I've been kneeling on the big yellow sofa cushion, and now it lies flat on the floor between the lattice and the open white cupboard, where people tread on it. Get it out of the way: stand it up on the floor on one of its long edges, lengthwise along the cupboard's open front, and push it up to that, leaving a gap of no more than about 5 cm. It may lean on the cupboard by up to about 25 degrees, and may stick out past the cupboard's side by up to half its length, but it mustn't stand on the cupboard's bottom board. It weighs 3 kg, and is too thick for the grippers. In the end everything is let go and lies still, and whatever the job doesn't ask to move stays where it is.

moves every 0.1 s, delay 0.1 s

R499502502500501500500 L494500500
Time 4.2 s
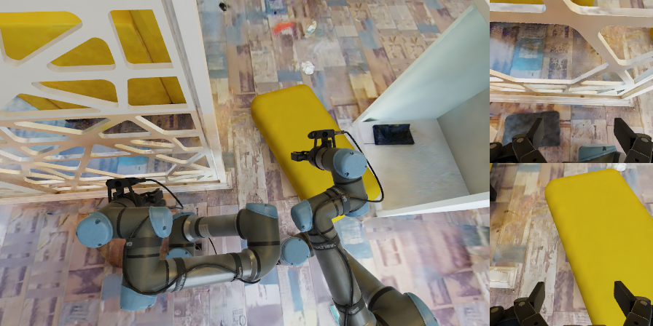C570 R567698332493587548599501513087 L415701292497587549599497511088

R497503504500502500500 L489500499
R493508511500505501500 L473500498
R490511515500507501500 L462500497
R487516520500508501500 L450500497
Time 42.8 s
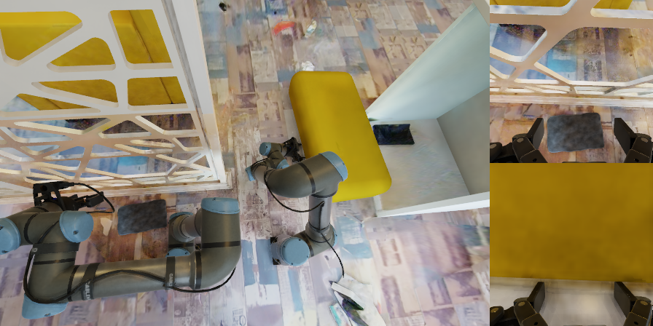C570 R602803378585550517520500402087 L366701288497587549599497511087

hold
R501500499
R503500500
R504500500
R504500501
R503500501
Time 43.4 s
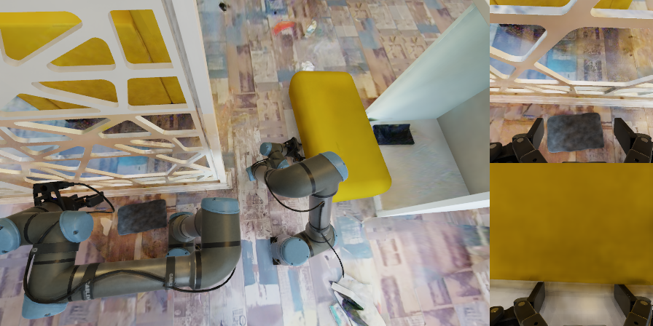C570 R603803377585550517520500402087 L366701288497587549599497511087

R503500500
R502499500498500500500
R501499500496500500500
R500498500495501500500
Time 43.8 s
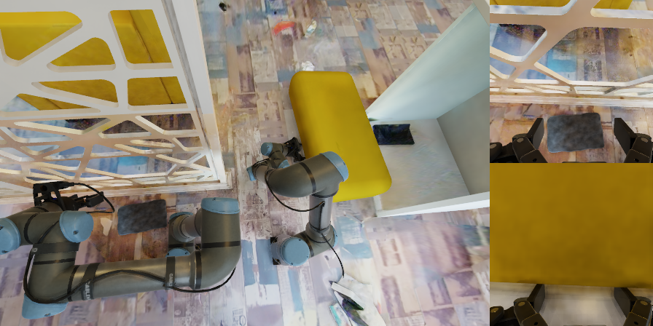C570 R604803378585550516520497402088 L366701288497587549599497511087

R500498499496501500500
R500498499496502500500
R500498499496501499500
R501498499495502499500
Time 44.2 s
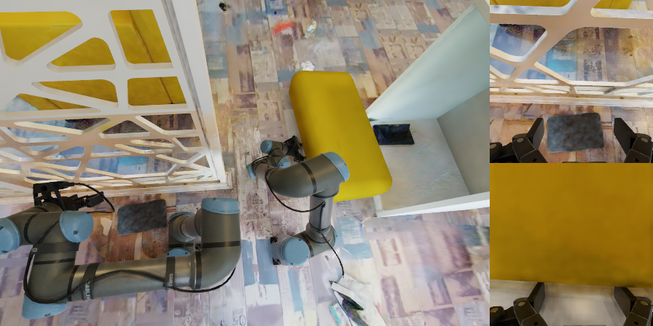C570 R604803377586550512518492402088 L366701288497587549599497511087

R501498499496502499500
R501498499495502500500
R502498499496502500500
R502498499496503500500
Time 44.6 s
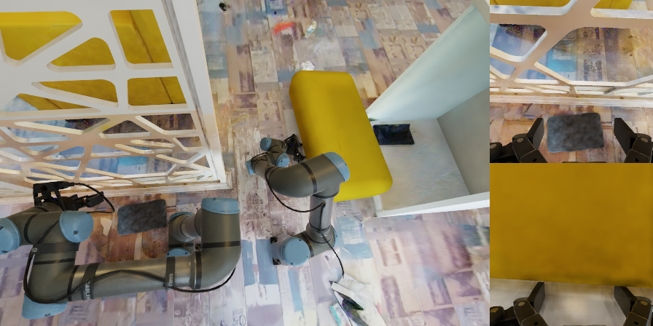C570 R604802377586551507516487402088 L366701288497587549599497511087

R503498498496503500500
R503498499496503500500
R503497499496502499500
R503498499497502499500
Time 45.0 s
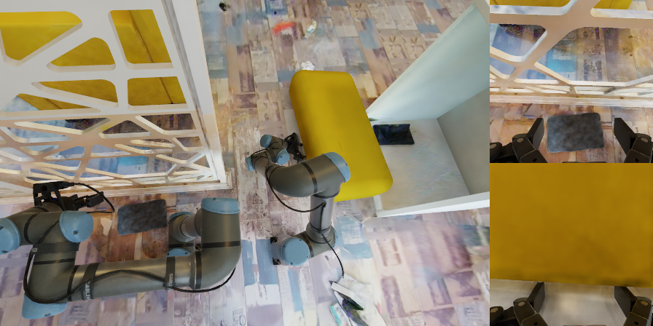C570 R604801377586551502512482402088 L366701288497587549599497511087

R503498500
R502499500
R502499500
R502499500
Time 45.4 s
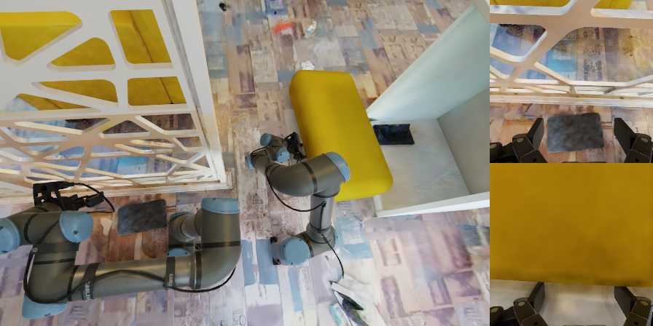C570 R604801377586551500511481402088 L366701288497587549599497511087

R502499500
R502499500
R502499500
R502499500
R502499500
R502499500
R502499500
R502499500
R502499500
R502499500
R502498500499501500500
R503498500498502500500
R503498500497504500500
R503498500498504499500
R503498500498504499500
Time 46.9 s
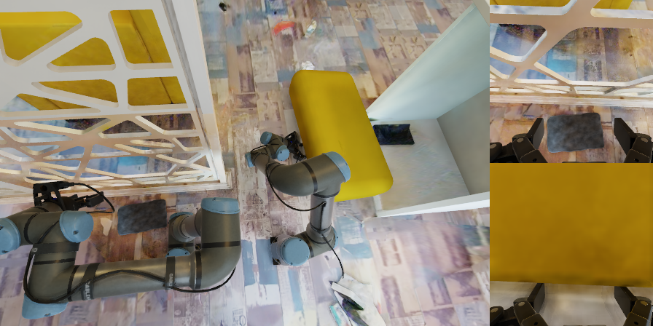C570 R605801376586551495507479403088 L366701288497587549599497511087

R503498500498504500500
R503498500498504500500
R503498500498504500500
R503498500498504500500
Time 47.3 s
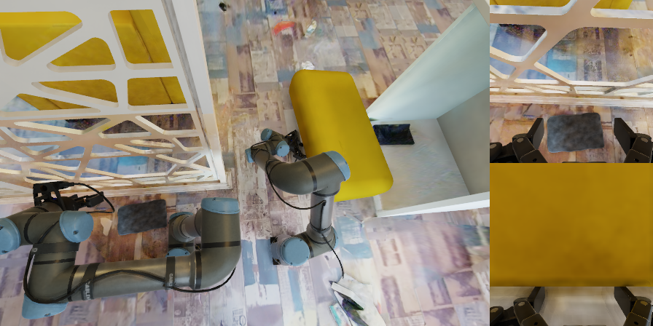C570 R605801376586550490503476403088 L366701288497587549599497511087

R503498500498504500500
R503498500499504500500
R503498500499504499500
R503498500499505500500
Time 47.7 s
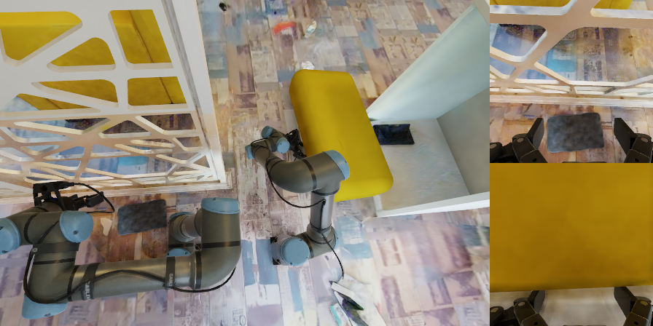C570 R606801376585550485498475403087 L366701288497587549599497511087

R503498500499504500500
R503498500500504500500
R503498500500504500500
R503498500499504500500
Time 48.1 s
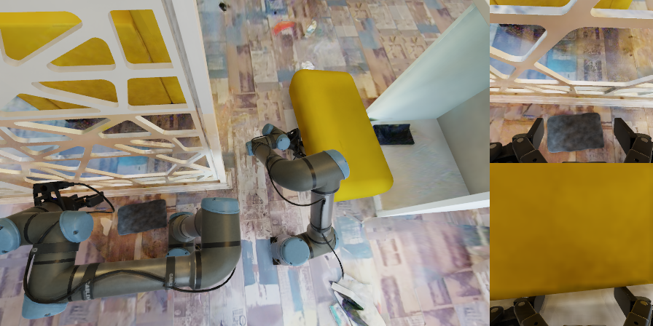C570 R606800376584550480492474404087 L366701288497587549599497511087

R502498501
R502498501
R502498501
R502498501
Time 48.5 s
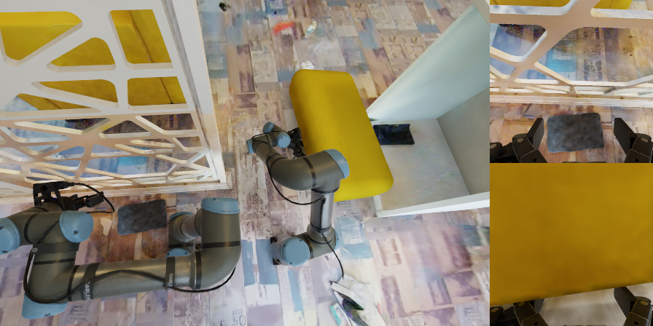C570 R606800375583550477490473404087 L366701288497587549599497511087

R502498501
R502498501
R502498501
R502498501
R502498501
R502498501
R502498501
R502498501
R502498501
R502498501
R502497501501500498500
R502496501501501497500
R501494501501501495500
R500493501501502494500
R499492501501502493500
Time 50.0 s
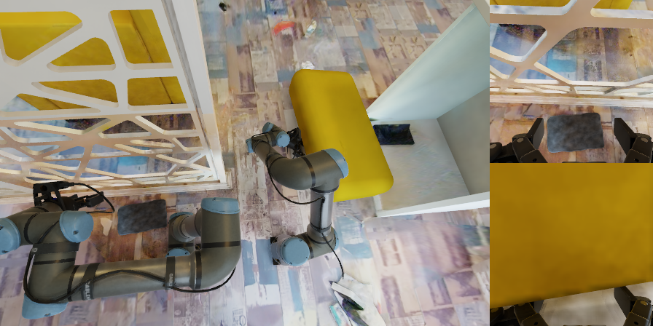C570 R606799375585547476487474404087 L366701288497587549599497511087

R499492501501502492500
R500492501501501492500
R501492502502501492500
R502491501501501492500
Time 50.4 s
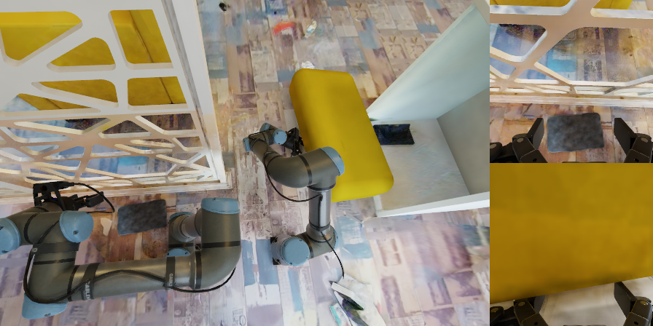C570 R606797375589539474483476404088 L366701288497587549599497511087

R503491501501501492500
R504490502501500492500
R505490502501500493500
R506489504501499494500
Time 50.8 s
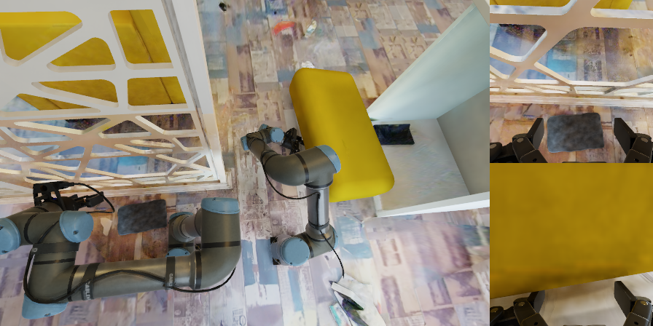C570 R606795374592530474479479404088 L366701288497587549599497511087

R507487506501499495500
R508488507502499496500
R510485508502500496500
R500500500500500500500
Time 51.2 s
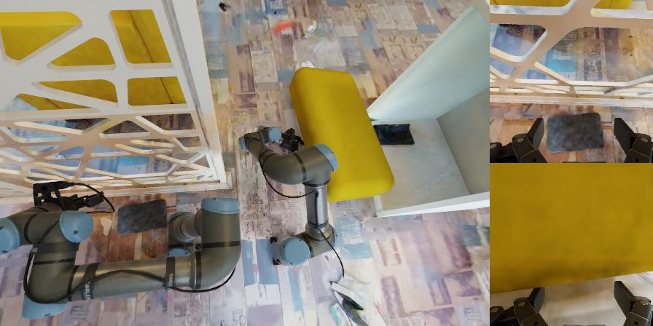C570 R605794374593527473478479405088 L366701288497587549599497511087

R500500500500500500500
R502498502
R501504500
R499507496
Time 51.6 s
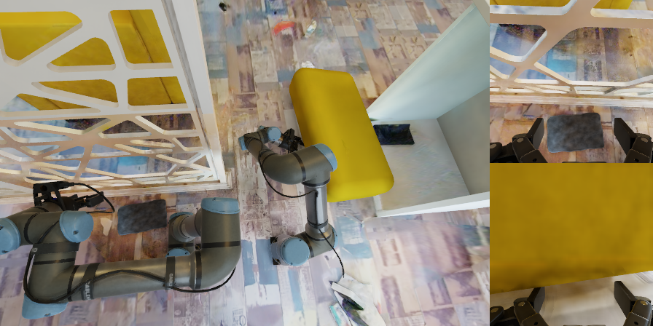C570 R605795374593527473478479405087 L366701288497587549599497511087

R499506496
R499502498
hold
hold
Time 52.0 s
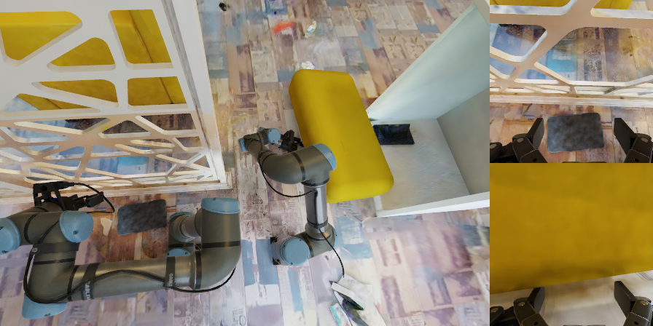C570 R605797373593527473478479405087 L366701288497587549599497511087

hold
R499499501502499500500
R500499501503498501500
R500499501504497501500
R500497501504497501500
R500497501504498501500
R500497501504498501500
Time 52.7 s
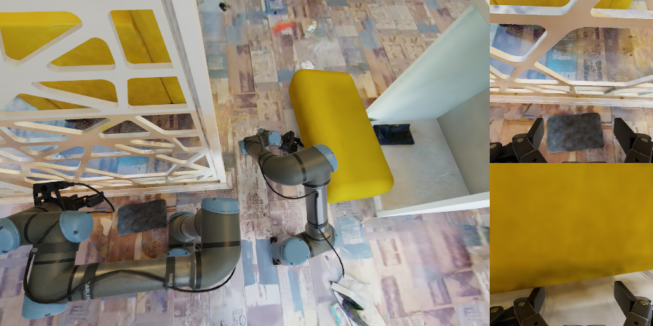C570 R605797373593529478482484403087 L366701288497587549599497511087

R500498501504498501500
R500497501504497501500
R500497501504498501500
R500497501504498501500
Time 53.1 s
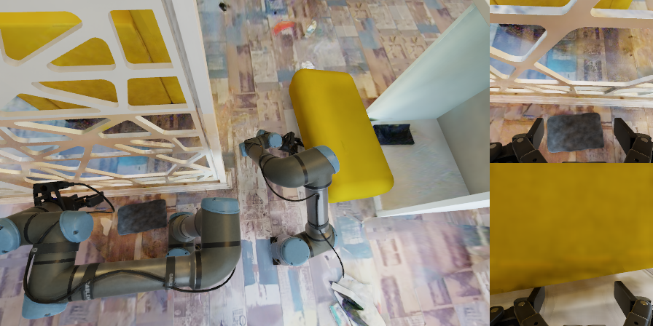C570 R605797373593531481484488402087 L366701288497587549599497511087

R500498501504498501500
R500497501504497501500
R500497501503497501500
R500497502503497501500
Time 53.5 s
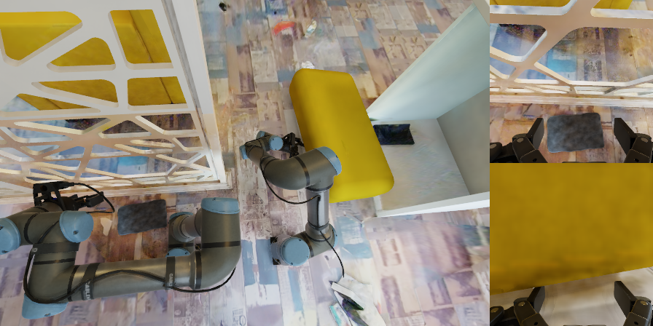C570 R605797373593533485487492401087 L366701288497587549599497511087

R500498502504498501500
R500497502504498501500
R500497501503499500500
R500497501
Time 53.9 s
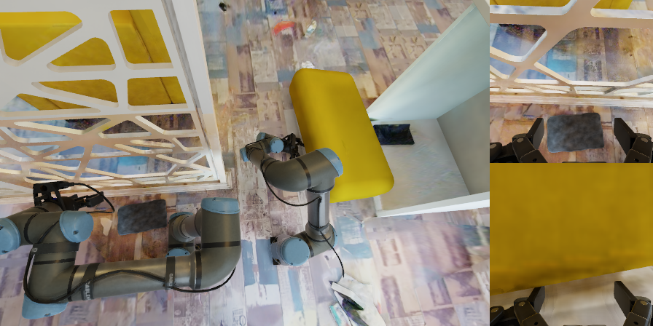C570 R605796373593534488490495401087 L366701288497587549599497511087

R500498501
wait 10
R500499501501499500500
R501500502503498500500
R501500502504497499500
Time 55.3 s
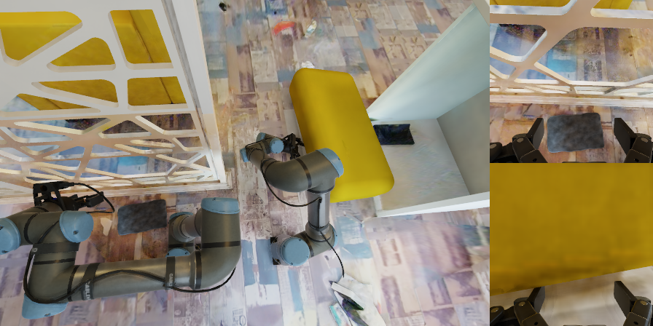C570 R605796373593534490490496401087 L366701288497587549599497511087

R501501502505497499500
R501501501505497499500
R501501501506498499500
R501501501506498499500
